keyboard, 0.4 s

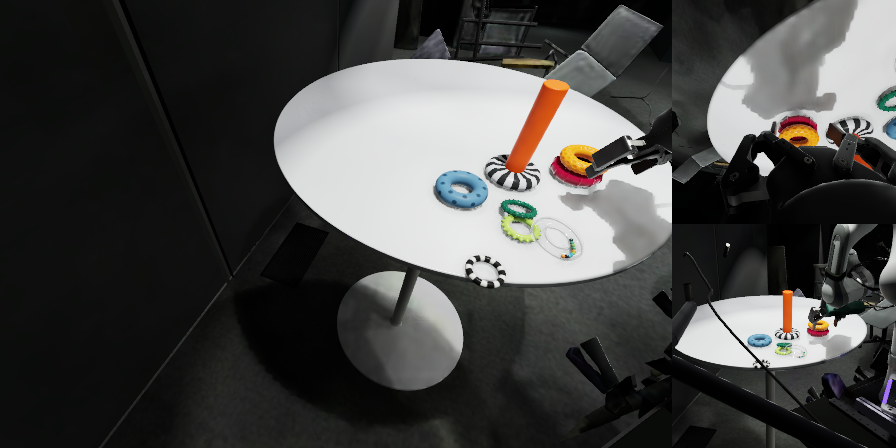R 509 366 477, -4 91 41, -99 1 -12, 88. Camera 423, 0 73 68, 100 -1 0

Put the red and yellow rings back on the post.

> a1 f3 w8
